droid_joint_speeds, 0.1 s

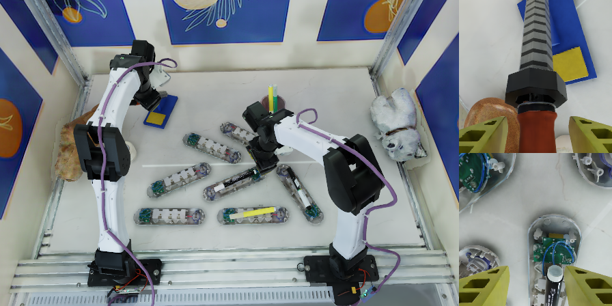R joints 33 108 79 -52 -5 98, 315 -86 62, 7 15 -99, -89 -43 -13, 41. L joints -7 129 126 -67 -12 36, 518 278 144, 35 18 -92, -58 -73 -36, 45. Camera -164 -6 956, 50 1 -86, -2 -100 -2

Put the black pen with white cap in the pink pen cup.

[0.00, 0.00, 0.00, 0.00, 0.00, 0.00, 0.55, 0.00, -0.05, -0.04, 0.03, -0.01, 0.01, 0.51]
